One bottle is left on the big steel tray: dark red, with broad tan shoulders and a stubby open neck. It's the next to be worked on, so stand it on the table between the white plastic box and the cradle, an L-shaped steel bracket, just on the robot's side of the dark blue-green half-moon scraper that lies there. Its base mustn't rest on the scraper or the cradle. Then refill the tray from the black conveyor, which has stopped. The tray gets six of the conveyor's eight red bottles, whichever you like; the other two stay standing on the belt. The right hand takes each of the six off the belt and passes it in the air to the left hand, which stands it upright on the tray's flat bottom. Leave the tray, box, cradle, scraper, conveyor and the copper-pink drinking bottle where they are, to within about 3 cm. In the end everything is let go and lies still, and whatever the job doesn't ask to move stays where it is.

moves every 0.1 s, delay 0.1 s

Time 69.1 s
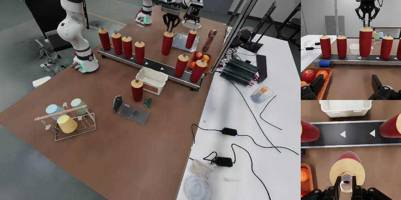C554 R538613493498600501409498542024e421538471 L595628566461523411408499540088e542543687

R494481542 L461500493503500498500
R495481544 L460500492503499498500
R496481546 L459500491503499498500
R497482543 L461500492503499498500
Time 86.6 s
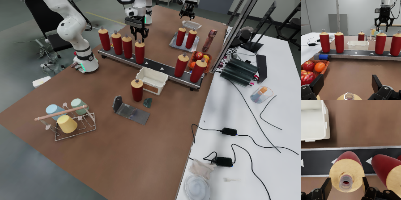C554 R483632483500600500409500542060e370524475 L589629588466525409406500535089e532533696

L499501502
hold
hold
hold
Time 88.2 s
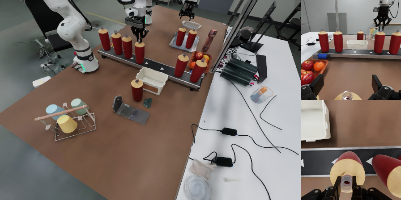C554 R483632483500600500409500542024e370524475 L588629589466526410407500536089e531533696

R500500500500500500477
R500500500500500500477
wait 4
R505487504
R511474508
R511474508
R516464512
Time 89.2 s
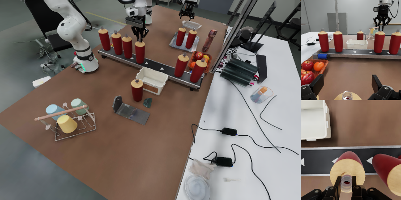C554 R484631484500600500409500541023e371524475 L588629589466526410407500536089e531533696

R519459515
R520459516
R526460520 L494500492
R531464523 L487499485
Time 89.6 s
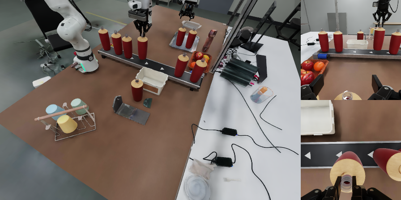C554 R489622487500600500409500541023e374524475 L588629589466526410407500536089e531533696

R531469523 L483498481500501500500
R534474526 L479497477
R537478527 L477495474
R535481527 L479494475499499501500
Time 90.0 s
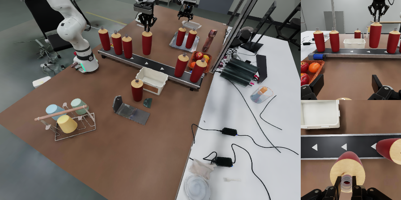C554 R498615494501600500409501541023e381524475 L583630584463527411408500539089e530533695

R537482529 L478493475
R538482530 L478492475
R536482529 L479492477498498502500
R537481531 L478492476498498502500
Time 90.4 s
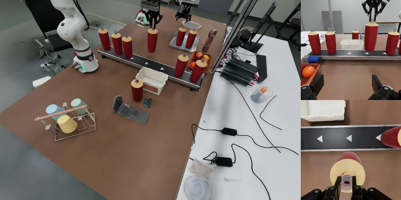C554 R509613501500600500409500541023e393526475 L576630576461528412408500540089e529533692

R538481532 L477492476
R535481530 L479492477
R537481531 L478492477499498501500
R538481532 L477492476
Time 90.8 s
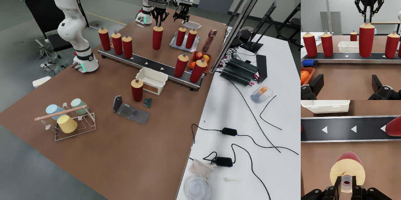C554 R520611508500600500409500541023e405530475 L569629569460527412409500541089e527533690

R536481530 L479492477
R536481531 L476491473499499501500
R536481532 L473490469
R526482525 L472489464
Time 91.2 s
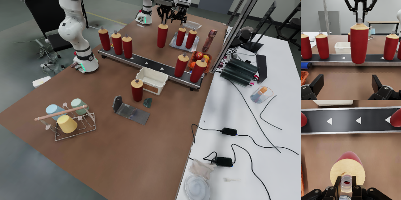C554 R530610515500600500409500541023e416535477 L561629562459528413409500542089e526533688

R516484518 L472489460498499501500
R506485511 L473490458
R500485506 L476492456498499502500
R497484505 L478494454498498502500
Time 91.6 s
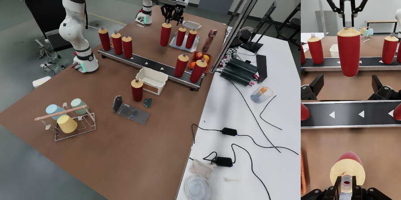C554 R536610519499600501409499542023e424540478 L551627553458528414410501544089e523533686

R495484505 L480496451498497503500
R496486505 L481498449498497504500
R496490504 L482498448498497504500
R497495501 L485498448498497504500
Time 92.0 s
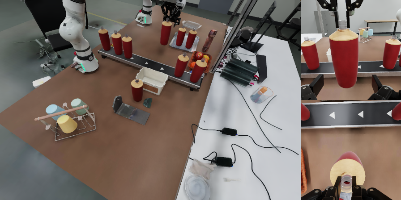C554 R536606521499600500409499542023e424541479 L542627541458529414410502544089e523535681

R497499499 L488498450498497504500
R498501498 L494498460498497504500
R498501498 L496498464498497504500
R498501498 L498497468498497504500
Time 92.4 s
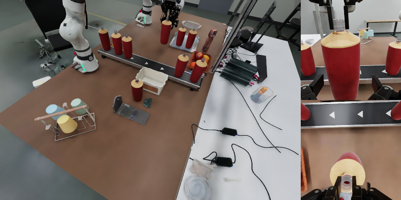C554 R536605521500600500409499542023e424541479 L537627530458529414411502545089e525538675

R498501498 L498496470498497504500
R498501498 L499496475498497504500
R498501498 L499496477498497504500
R498501498 L500496479499497504500
